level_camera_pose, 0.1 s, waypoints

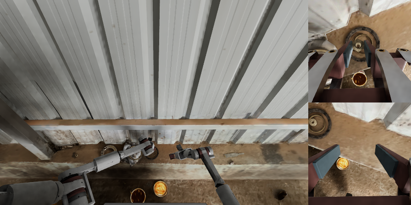R 144 946 447, -13 89 44, 94 -2 34, 67. L -38 971 495, 8 95 31, 94 2 -33, 23. Base. Camera 1037, -1 71 70, 100 1 0
R536737362487589544594498534067 L491743374508595531594502467023 B500500500

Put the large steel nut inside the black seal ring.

R536737362487589544594497534066 L494744374510594532592503461019
